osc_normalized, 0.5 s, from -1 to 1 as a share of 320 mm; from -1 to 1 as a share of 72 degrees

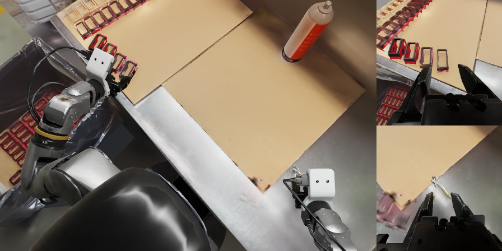R 319 -162 38, 47 37 -80, 71 -70 10, 35. L 172 365 54, 72 26 -65, 35 -94 1, 49. Camera 90 7 693, 18 19 -96, 73 -68 0

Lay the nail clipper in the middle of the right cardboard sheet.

[0.214, 0.284, 0.021, 0.008, -0.066, -0.071, 0.66, 0.000, 0.000, 0.000, 0.000, 0.000, 0.000, -0.22]
